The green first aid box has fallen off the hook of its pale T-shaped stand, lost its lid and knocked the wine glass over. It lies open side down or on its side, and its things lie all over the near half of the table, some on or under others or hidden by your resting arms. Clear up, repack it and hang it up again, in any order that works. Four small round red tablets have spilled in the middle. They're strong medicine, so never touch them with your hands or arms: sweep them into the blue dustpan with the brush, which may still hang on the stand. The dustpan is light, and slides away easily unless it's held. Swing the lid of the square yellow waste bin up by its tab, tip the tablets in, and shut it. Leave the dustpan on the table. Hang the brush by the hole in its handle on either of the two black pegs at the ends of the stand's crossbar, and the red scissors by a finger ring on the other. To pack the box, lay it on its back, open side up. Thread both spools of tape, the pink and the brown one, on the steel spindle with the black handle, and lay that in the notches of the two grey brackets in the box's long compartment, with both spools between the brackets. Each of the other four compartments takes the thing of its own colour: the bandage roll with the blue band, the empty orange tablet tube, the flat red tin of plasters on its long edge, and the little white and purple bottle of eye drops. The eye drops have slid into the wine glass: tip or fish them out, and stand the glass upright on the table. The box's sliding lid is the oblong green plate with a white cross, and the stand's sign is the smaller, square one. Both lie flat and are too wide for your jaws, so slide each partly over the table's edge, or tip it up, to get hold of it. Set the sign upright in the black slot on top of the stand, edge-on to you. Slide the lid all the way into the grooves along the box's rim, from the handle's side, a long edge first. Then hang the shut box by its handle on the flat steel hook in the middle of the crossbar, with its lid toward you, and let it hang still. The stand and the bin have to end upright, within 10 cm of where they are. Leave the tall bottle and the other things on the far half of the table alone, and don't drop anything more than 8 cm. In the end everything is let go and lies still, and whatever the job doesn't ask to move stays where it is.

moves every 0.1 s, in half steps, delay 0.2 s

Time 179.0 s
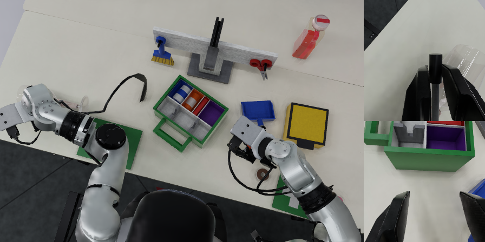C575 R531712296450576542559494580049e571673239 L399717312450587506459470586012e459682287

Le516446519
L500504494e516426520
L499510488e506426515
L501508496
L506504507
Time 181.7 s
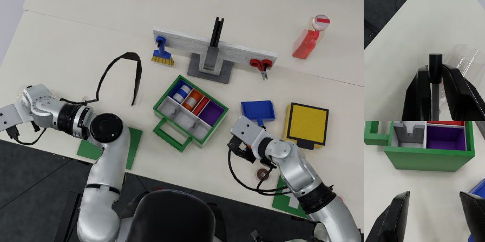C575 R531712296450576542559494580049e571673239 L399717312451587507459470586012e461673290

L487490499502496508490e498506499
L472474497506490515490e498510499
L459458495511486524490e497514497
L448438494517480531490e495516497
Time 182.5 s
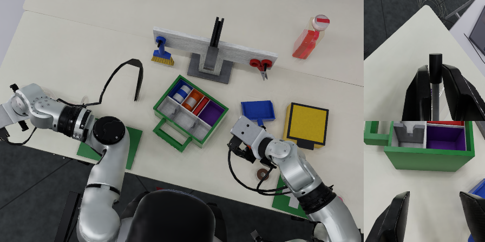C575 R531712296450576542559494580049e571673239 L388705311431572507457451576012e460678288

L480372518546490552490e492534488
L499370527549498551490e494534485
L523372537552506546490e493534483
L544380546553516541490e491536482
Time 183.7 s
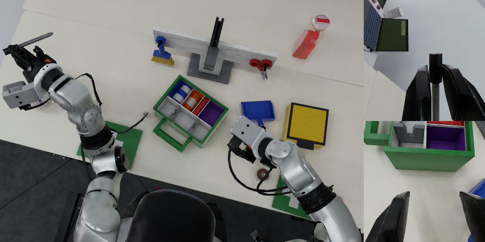C575 R531712296450576542559494580049e571673239 L416665335426506567511403520012e456698277

L625554523500552477490e494524472
L615560511495548476490e496522472
L600562501491542475490e497520474
L583556493490534478490e496516478
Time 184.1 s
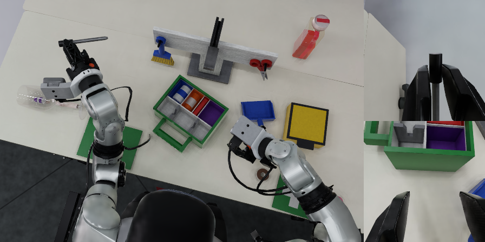C575 R531712296450576542559494580049e571673239 L440676341455513588507402518012e455703272

L564546491490524480490e496510485
L543532490491516484490e497508488
L519516493495508489490e498504494
L495502495500500492490e499502496
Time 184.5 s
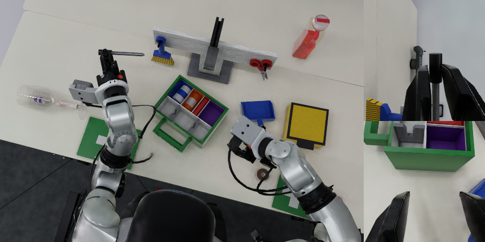C575 R531712296450576542559494580049e571673239 L457686340476525594502403526012e454705268

L482496497503494495490
L479492498505492495490
L477490498505492496490
L475488499505492496490
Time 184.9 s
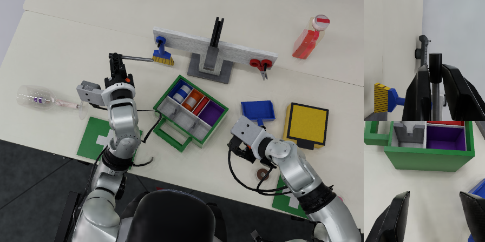C575 R531712296450576542559494580049e571673239 L459688340480528594500404528012e454706268

L475488499505492496490
L479490500503492497490
L485492500502494499490
L492496500
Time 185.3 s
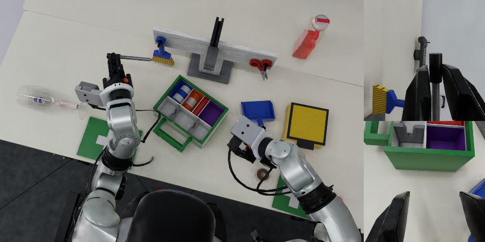C575 R531712296450576542560494580049e571673239 L457687340479527594498404527012e454706267

L496498501
hold
hold
hold
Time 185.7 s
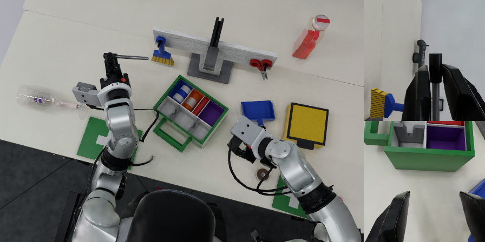C575 R531712296450576542560494580049e571672238 L456687340477526594498404526012e454706266

hold
R539510483486512496500 L537510485504514499490
R580520467473522491500 L574522469506528500490
R611524452461532488500 L606528454508542500490
R616526447459536488500 L616526447508548500490
R620528438459540487500 L617524442507548496490
R621526435461542486500 L614524439507548494490
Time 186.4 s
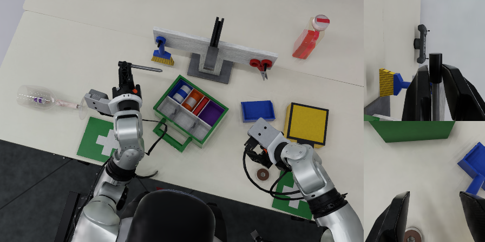C575 R548715290462586535571503570049e573668234 L469691334494523597502403523012e455709260

R621524429461544486500 L600520443505542495490
R625522426463548485500 L587518447503538495490
R623518420466550482500 L555510466503524495490
R622516418467550480500 L530504481501512496490
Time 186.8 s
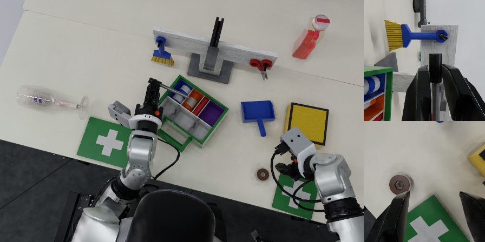C575 R567718279476594523587511548049e573664230 L485695325517520597506402519012e455712252

R618514415469550479500 L512502492
R615512412469550478500 L507502494
R599508416473544478500 L505502495
R587506424476538480500 L505502495
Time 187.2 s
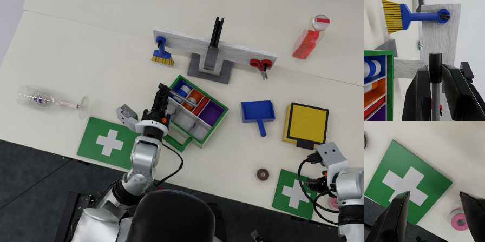C575 R587720266492599510598506519049e573662227 L488696323521519596506402518012e455712251

R554502450486524487500 L505502495
R529502471492514492500 L503502497
R511502487495504497500
R507502490
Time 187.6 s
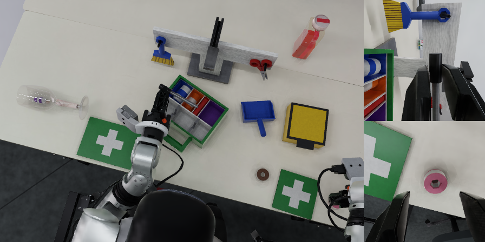C575 R596721258500600502600500504049e573662227 L488696323522519596505402518012e455713250

R507502490
R506502492
R504502493
R503500495
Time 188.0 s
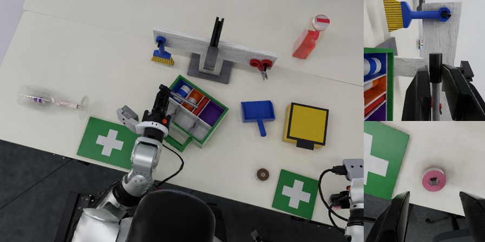C575 R597721257501600501600499503049e573662227 L488696323522519596505402518012e455713250

hold
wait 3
R500518500
R502532499
R500540500
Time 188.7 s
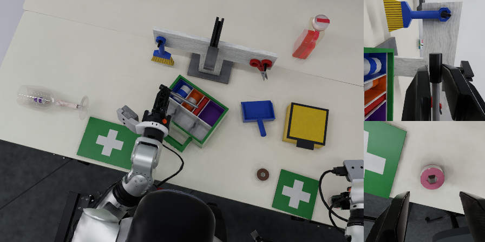C575 R597721256501600500600499503049e573662227 L488696323522519596505402518012e455713250

R498532507
R498526507
R499522504
R499518502
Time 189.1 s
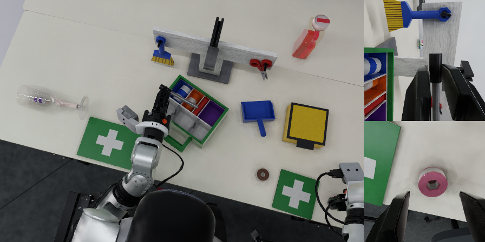C575 R598728256502600499600498503049e573665227 L488696323522519596505402518012e456713250

R499516504
R497516505
R497518503
R499512502
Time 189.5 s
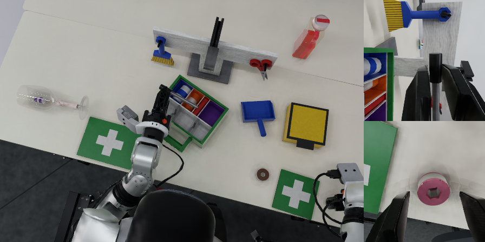C575 R598731256502600500600498503049e573667228 L488696323522519596505402518012e456713250

R499506502502500501460
R499502502502502501460
R497502503502502501464
R497502503502502501469
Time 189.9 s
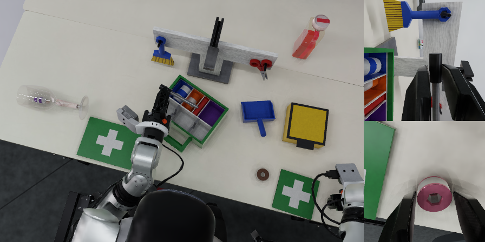C575 R598732256502600500600498503031e573668228 L488696323522519596505402518012e456713250

R499502502501500502469
R498502501501500502469
hold
hold
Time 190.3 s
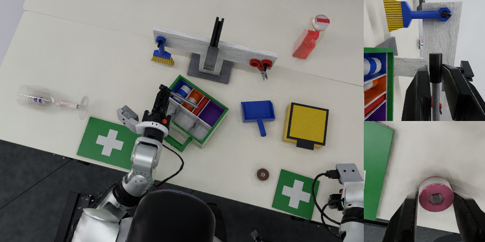C575 R598732256502600501600498502031e573667228 L488696323522519596505402518012e456713250

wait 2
R488478510503496503490
R480454518508492508490
R449448547520482519490
R424458571532472526490
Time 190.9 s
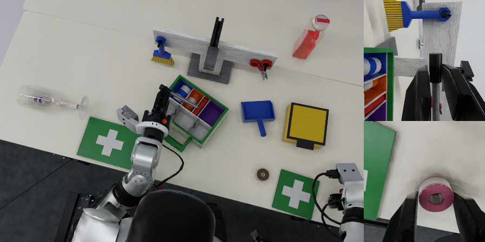C575 R595728258498600504600501506031e573666227 L488696323522519596505402518012e456713250

R398468589541464534490
R393468592543462536490
R390466591545462533490
R388464589547462533490
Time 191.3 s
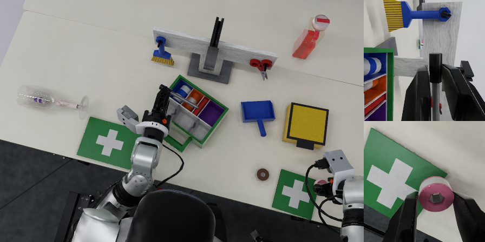C575 R582724269480596519596515524031e573664227 L488696323522519596505402518012e456713250

R381460587549464534490
R381456585549464534490
R381450581553468533490
R382446576555470532490
